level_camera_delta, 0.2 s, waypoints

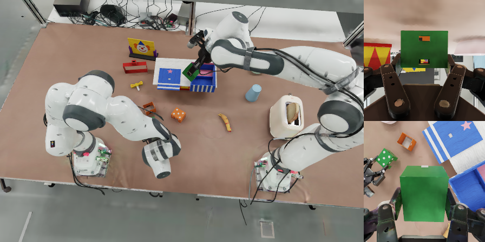R 68 829 639, -43 90 1, 51 23 83, 54. L -159 1121 456, -26 42 87, -96 1 -28, 60. Camera 1190, 2 92 40, 100 -2 0

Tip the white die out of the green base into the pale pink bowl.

R501500499500500499460 L498518500499499501460
